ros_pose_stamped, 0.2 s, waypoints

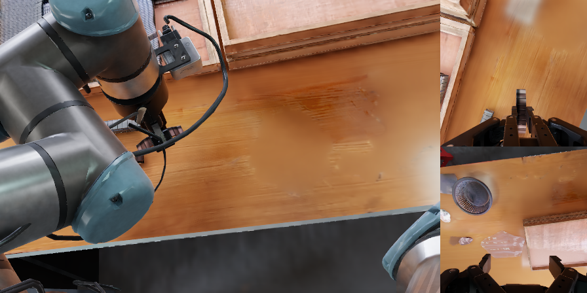R 374 -361 412, 48 1 -88, -2 100 0, 87. L 307 169 69, 0 0 -100, -88 -48 0, 17. Camera 7 5 713, 39 10 -91, 4 -100 -9
right_pose: {position: {x: 0.3739, y: -0.3611, z: 0.4119}, orientation: {x: -0.010, y: 0.969, z: 0.001, w: 0.247}}
right_gripper: {position: 0.0875}
left_pose: {position: {x: 0.3066, y: 0.1691, z: 0.0685}, orientation: {x: -0.859, y: 0.511, z: 0.002, w: 0.001}}
left_gripper: {position: 0.0174}

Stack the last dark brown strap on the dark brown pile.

right_gripper: {position: 0.0876}
left_pose: {position: {x: 0.2949, y: 0.2248, z: 0.0657}, orientation: {x: -0.788, y: 0.615, z: 0.002, w: 0.001}}
left_gripper: {position: 0.0070}
